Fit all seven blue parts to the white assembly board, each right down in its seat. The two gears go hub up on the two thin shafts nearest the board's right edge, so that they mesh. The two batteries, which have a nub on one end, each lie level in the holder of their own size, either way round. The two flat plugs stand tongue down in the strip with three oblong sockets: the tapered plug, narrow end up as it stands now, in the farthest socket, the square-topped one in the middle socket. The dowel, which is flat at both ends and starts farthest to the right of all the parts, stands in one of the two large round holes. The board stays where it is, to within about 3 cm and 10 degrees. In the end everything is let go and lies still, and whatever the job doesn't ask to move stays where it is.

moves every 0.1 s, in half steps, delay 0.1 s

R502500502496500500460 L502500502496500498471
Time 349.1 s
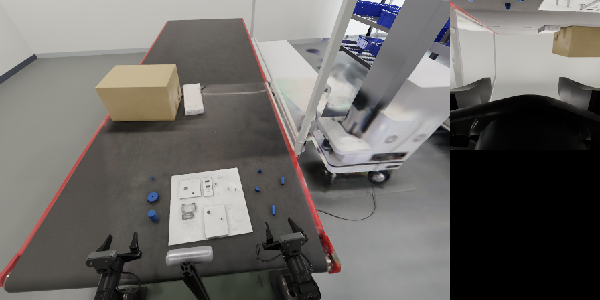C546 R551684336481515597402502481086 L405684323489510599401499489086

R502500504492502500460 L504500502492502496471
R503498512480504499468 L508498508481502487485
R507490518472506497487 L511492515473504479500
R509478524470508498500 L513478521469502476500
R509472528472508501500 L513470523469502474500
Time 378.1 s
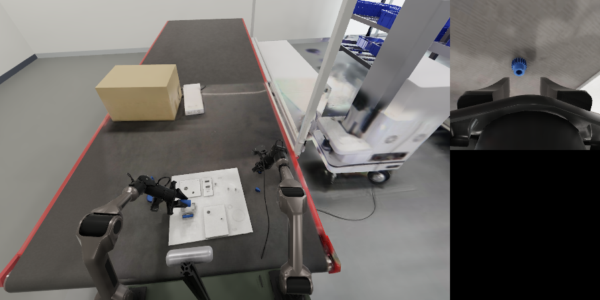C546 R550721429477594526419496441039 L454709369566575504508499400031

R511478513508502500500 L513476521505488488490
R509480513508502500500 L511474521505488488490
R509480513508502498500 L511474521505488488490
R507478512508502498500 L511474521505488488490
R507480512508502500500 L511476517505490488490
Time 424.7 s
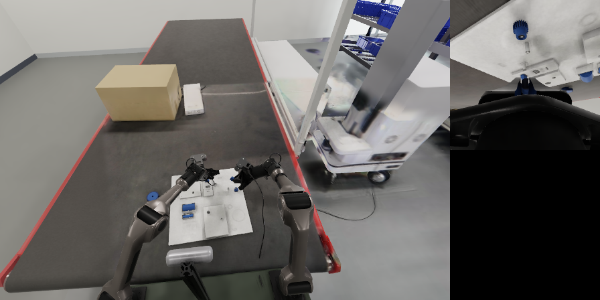C546 R510707400432571516466489407010 L475709410511584552401516495050

R426458496502490530491 L507422490496512468500
R426454494502490530491 L507416490496512464500
R422450494502490534491 L507410486492514460500
R418448496502488536491 L513398481491518451500
R420448494502488536491 L511390483491518449500
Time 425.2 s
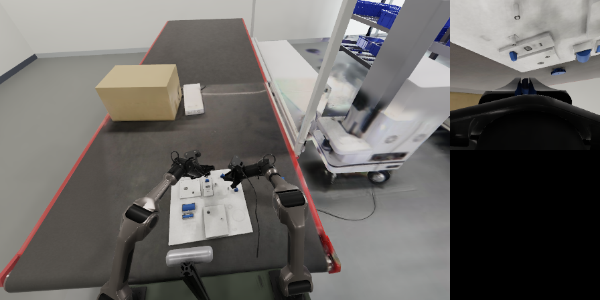C546 R497703401421559515473487405010 L474701407534585541407537500050

R440454493501490528491 L513404489498512460500
R450456491501492526491 L517410487498512462500
R456456492501492524491 L517416485496512464500
R456454490501492524491 L521416483496512464500
R463456488501494520491 L519428487498510468500
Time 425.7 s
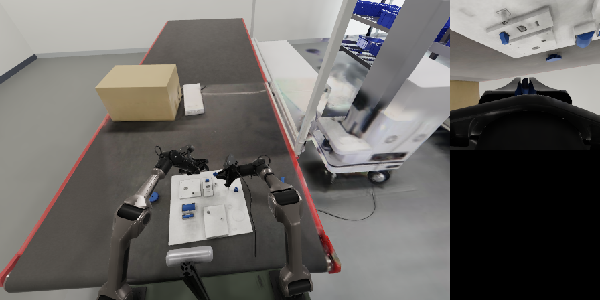C546 R490701402415551513478487403010 L474691405552579532416554504050

R469458488499494518491 L524448491499506474500
R475462489499494518491 L530462492499504478500
R477462489499494518491 L534468492499504478500
R477462489499494518491 L534470494499504478500
R477460487497494516491 L536470492501504478500
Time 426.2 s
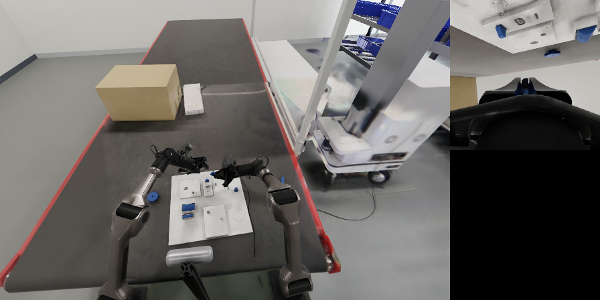C546 R487700402413548512479487403010 L475690405557577529419559504050

R477460487497494516491 L534468494501504478500
R477462487497496516491 L530466494501502480500
R479464487497496516491 L528464495501502482500
R481464487497496514491 L526462495503502484500
R483466487497496514491 L526460495503502484500
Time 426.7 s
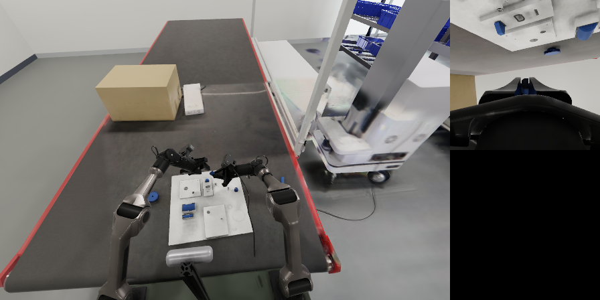C546 R487699402413548512480487403010 L476692405559576528420560504050

R483466487497496514491 L524458495503502484500
R483466487497496514491 L524456495503502482500
R487470487497496512491 L522460495503502484500
R490478491500498508491 L516468495503500488500
R496484496 L508476496502500494500
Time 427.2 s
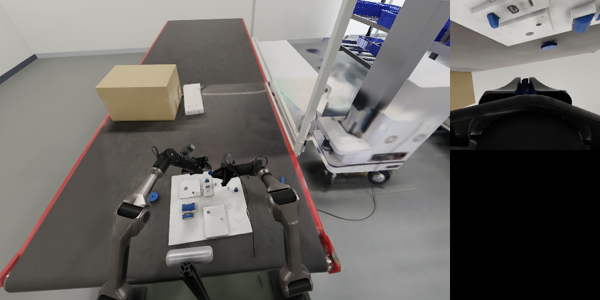C546 R485697401410543510482485403010 L478689404563572528424565504050

R498488498 L504484498
R500494498 L502494500
hold
hold
hold
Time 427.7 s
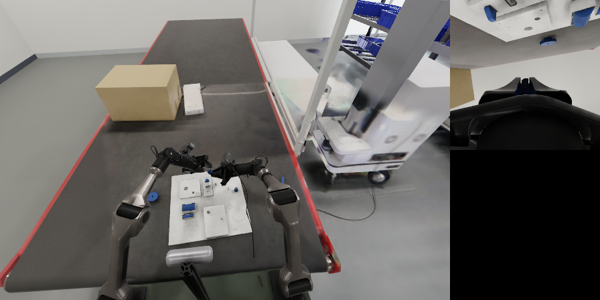C546 R484695401410542510482485403010 L479687404564571529425566505050

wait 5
L504508496
L508512494
L510516495500500498500
L508512496
L506508498
L508508498
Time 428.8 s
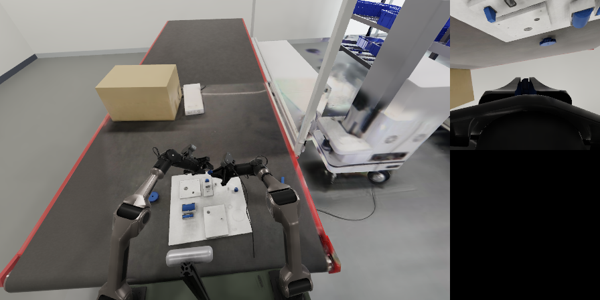C546 R484695401410542510482485403010 L481689403565571528425566504050

L508510498
L506508498
L502504500
hold
hold
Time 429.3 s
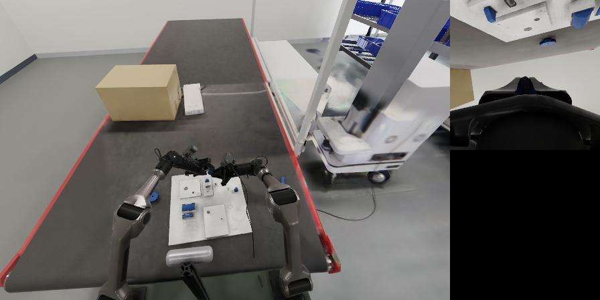C546 R484695401410542510482485403010 L482690403565571528426567505050

hold
L500500500502500500460
L498500500502500500460
L500500500502500500465
L500500500500500500481
L500500500500500500481
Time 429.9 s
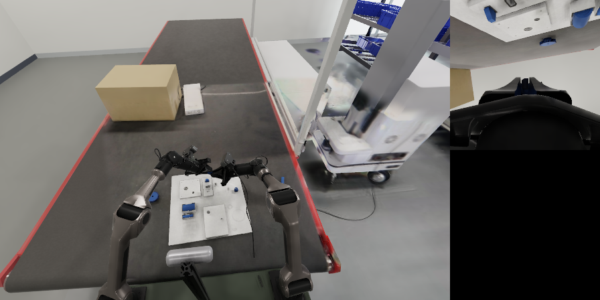C546 R484695401410542510482485403010 L482690403565570529425566505019

L500500500500500500481
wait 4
R500500500498500500526
R500500500498500500526
R500500500500500500518
hold
hold
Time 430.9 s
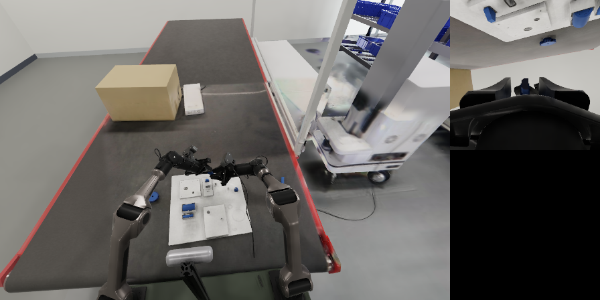C546 R484695401410542510482485403035 L482690403565570529425566505019

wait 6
R508502498
R516504497
R530508494498502498500
R544510494498504498500
R532510502494516494508
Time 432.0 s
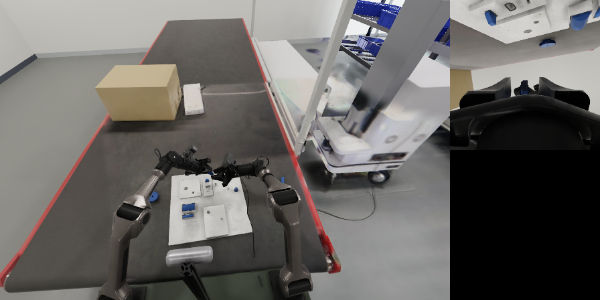C546 R488696400410543511481485403035 L482690403565570529425566505019

R514512507491526489508
R495514516489536485500
R485514523487542483500
R481516525485544481500
R481516525485546481500
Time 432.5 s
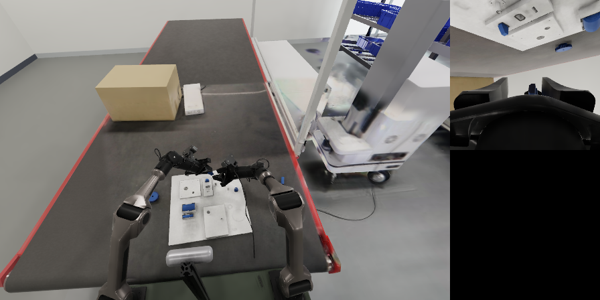C546 R487697402419552527459482411043 L482690403565570529425566505019

R485518525485544481500
R491520528487544479500
R495518528489542479500
R496510532495538480500
R500500534499534482500
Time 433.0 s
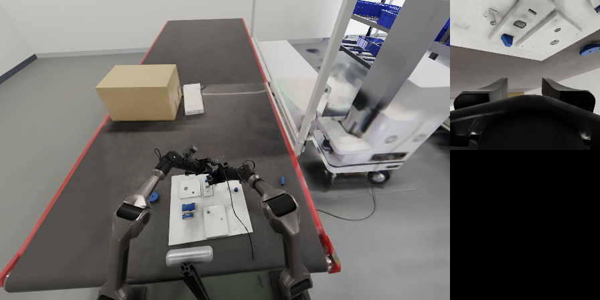C546 R482702403434565538435477427043 L482690403565570529425566505019

R506494532505524486500
R510492531511514491500
R509490528514508493500
R509488528516506493500
R509488528516506493500
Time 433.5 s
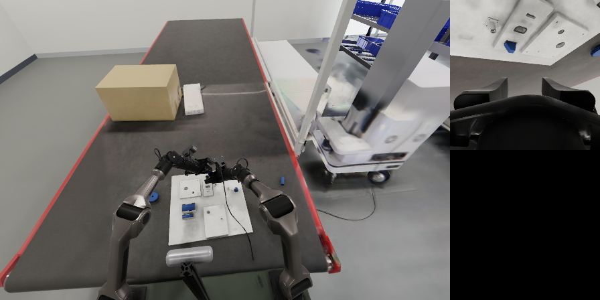C546 R482703404439569539429475434043 L482690403565570529426567505019

R509488528516506493500
R507488526514506495500
R505490520510504497500
R503492516508502496500 L502504496
R503494512508502496500 L502506492
